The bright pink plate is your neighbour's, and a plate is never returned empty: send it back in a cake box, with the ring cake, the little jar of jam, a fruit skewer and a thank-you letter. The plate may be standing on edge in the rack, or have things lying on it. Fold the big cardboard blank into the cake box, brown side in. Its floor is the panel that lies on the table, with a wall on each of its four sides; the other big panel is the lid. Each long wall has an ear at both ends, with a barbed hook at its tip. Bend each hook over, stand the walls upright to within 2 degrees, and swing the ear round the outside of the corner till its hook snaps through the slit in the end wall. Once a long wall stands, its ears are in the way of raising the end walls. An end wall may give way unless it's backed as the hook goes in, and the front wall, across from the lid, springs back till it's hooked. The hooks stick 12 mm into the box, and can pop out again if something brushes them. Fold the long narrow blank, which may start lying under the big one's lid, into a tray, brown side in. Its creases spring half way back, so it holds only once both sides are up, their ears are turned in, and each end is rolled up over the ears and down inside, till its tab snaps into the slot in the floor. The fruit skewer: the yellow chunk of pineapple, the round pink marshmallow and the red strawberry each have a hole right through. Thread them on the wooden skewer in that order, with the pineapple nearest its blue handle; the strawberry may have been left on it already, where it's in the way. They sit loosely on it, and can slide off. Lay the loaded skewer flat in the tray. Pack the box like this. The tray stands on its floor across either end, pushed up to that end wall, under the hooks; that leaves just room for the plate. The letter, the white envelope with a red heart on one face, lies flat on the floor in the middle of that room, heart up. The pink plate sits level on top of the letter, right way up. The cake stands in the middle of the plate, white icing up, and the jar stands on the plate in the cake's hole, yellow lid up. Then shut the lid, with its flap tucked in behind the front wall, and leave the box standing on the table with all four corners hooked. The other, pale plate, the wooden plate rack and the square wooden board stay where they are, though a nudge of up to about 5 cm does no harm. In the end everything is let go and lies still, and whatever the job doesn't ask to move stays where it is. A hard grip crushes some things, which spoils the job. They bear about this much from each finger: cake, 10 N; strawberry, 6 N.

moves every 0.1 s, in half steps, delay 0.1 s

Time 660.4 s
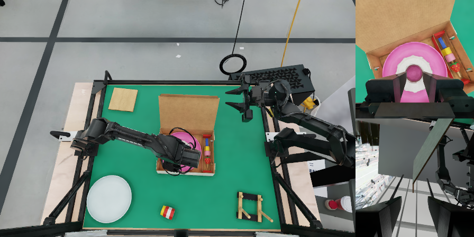C566 R545685355400499505495517402039 L500721316520589541590500457030

hold
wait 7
L498498495495498498500
L494496487492494497500
L491498480484490494500
L489502474482486493500
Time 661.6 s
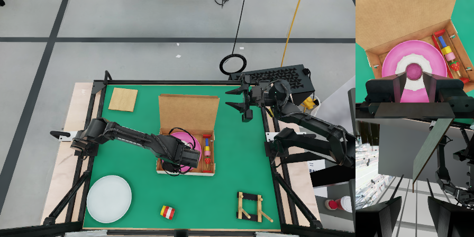C566 R545685355400499505495517401039 L499721315520590538592496460030

L489506474482486493500
L490506474483486492500
L490504474481486491500
L490506472481486491500
L492504482487490495500
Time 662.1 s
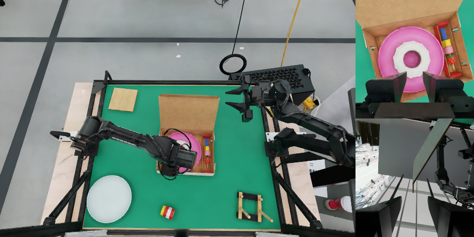C566 R545685355400499505495517401039 L497723308522594525595485473030

L491504480487490495505
L490504478484486494505
L488508473482484493500
L494502481487490495500
L492504482487490495500
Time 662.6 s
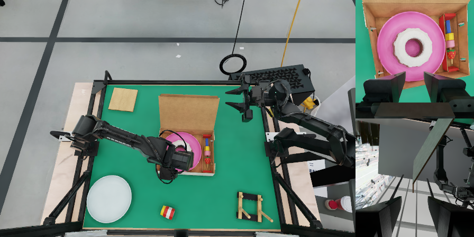C566 R545685355400499505495517401039 L494724303525595517596478486034

L492504477483488492500
L490506472481484491500
L492504482487490495500
L492502482487490495505
L491504475483488492505
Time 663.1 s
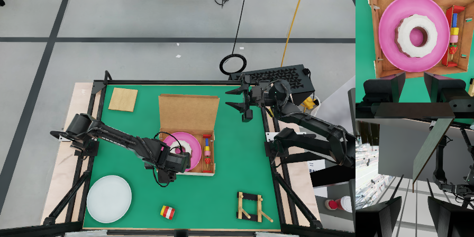C566 R545685355400499505495517401039 L492725298528596508596472498036

L490506472481484491500
L492504482487490495500
L492504482487490495500
L489504476483488492500
L490506472481486491500
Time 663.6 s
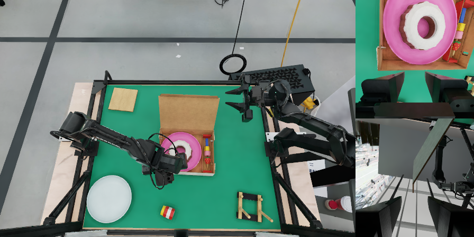C566 R545685355400499505495517401039 L490727293534594498593467513038

L494502481487490495500
L494502481487490495500
L492502477483486492500
L488508473479484492500
L492504482487490495500
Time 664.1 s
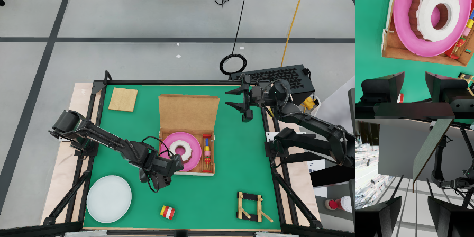C566 R545685355400499505495517401039 L487728287540591490589464529038

L492504482487492495506
L491502475484488494506
L488504473482484493500
L492502482487490495500
L493504484487490495500
